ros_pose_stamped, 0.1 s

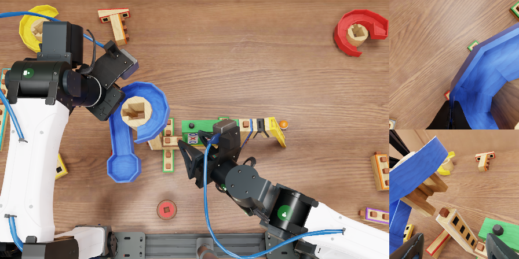R 216 34 246, 72 63 -30, 50 -76 -41, 52. L 311 196 262, 30 -28 -91, -67 -74 1, 3. Camera 26 42 910, 31 -2 -95, -1 -100 2
right_pose: {position: {x: 0.2157, y: 0.0339, z: 0.2460}, orientation: {x: -0.800, y: -0.109, z: -0.492, w: 0.326}}
right_gripper: {position: 0.0517}
left_pose: {position: {x: 0.3108, y: 0.1960, z: 0.2619}, orientation: {x: 0.913, y: -0.350, z: 0.195, w: 0.079}}
left_gripper: {position: 0.0029}

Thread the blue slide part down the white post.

right_pose: {position: {x: 0.2026, y: 0.0496, z: 0.2246}, orientation: {x: -0.808, y: -0.086, z: -0.463, w: 0.353}}
right_gripper: {position: 0.0518}
left_pose: {position: {x: 0.3037, y: 0.1911, z: 0.2536}, orientation: {x: 0.905, y: -0.360, z: 0.206, w: 0.090}}
left_gripper: {position: 0.0000}
